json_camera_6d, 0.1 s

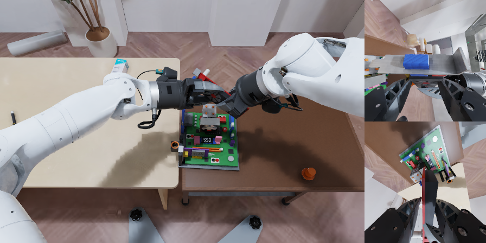R 116 -58 672, -44 19 88, -55 72 -43, 29. L 86 -73 672, 96 -6 27, 24 -35 -91, 53. Camera 814, 0 -51 -86
{"right": {"position": [0.116, -0.058, 0.672], "rotation": [0.714, 0.668, 0.211, -0.546, 0.719, -0.431], "gripper": 0.029}, "left": {"position": [0.086, -0.073, 0.672], "rotation": [-0.146, -0.935, 0.323, 0.236, -0.350, -0.906], "gripper": 0.053}}

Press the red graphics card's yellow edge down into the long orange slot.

{"right": {"position": [0.114, -0.058, 0.677], "rotation": [0.710, 0.673, 0.208, -0.552, 0.715, -0.429], "gripper": 0.000}, "left": {"position": [0.086, -0.073, 0.672], "rotation": [-0.145, -0.935, 0.322, 0.237, -0.349, -0.907], "gripper": 0.012}}
